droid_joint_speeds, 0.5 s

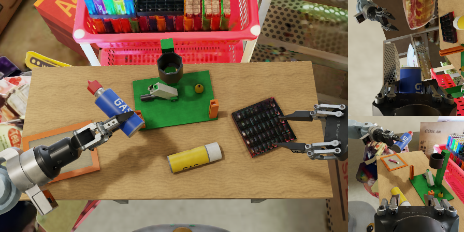R joints -151 14 124 122 61 -17 -61, 320 -206 761, 21 80 -56, 97 -26 0, 51. L joints 88 -34 -38 -127 58 -33 -15, 364 86 741, 49 -87 3, 23 9 -97, 44. Camera 136 -29 1364, 34 4 -94, -1 -100 -4

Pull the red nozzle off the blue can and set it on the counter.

[-0.04, -0.35, -0.05, 0.03, -0.04, 0.01, 0.15, 0.52, 0.35, 0.07, -0.21, -0.08, 0.80, 0.27, -0.35, 1.00]
